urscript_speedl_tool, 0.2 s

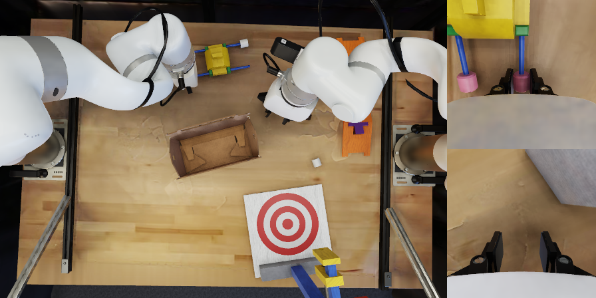R 145 773 112, -10 98 -19, -92 -2 39, 42. L -95 829 231, 4 100 1, 17 0 -98, 21. Camera 860, 0 100 3, 100 0 0

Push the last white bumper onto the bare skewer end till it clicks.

speedl(in_tool([0.105, -0.255, 0.046, 0.33, 0.09, -1.20]), a=5) # right
rq_move(135) # right
speedl(in_tool([0.000, 0.000, 0.000, 0.00, 0.00, 0.00]), a=5) # left
rq_move(255) # left
